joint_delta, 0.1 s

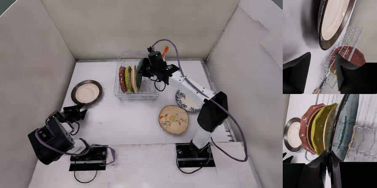R joints 34 103 92 -22 -1 34, 421 0 239, 69 48 -55, 21 -85 -48, 7. L joints 41 79 12 29 38 -69, 280 381 56, 87 -5 -49, 50 7 87, 47. Camera -105 8 852, 52 -2 -86, -3 -100 0

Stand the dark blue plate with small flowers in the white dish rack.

R504488490509504492493
